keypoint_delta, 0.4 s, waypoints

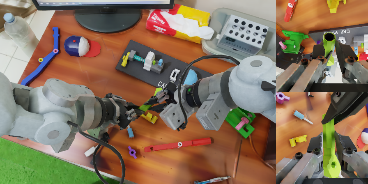R 28 669 176, -63 77 7, -58 -53 61, 17. L 5 671 165, 55 80 23, -62 21 76, 17. Camera 842, 0 95 31, 100 0 0

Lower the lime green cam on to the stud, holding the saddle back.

R500500500490491511510509490 L500500500492502508507497491
